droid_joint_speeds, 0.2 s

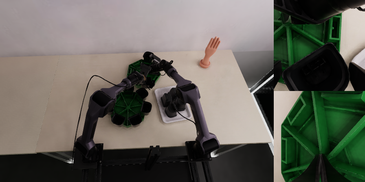R joints 20 154 -125 41 41 4, 557 -14 38, 35 57 -74, -7 -77 -63, 0. L joints -41 125 -94 11 33 -16, 441 -15 84, 46 -26 -85, -49 -87 0, 99. Camera -178 41 1010, 50 0 -86, -1 -100 -1

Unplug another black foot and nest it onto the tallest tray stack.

[-0.01, 0.09, -0.02, 0.02, 0.01, -0.06, 1.00, 0.00, 0.00, 0.01, 0.01, -0.01, -0.01, 0.02]
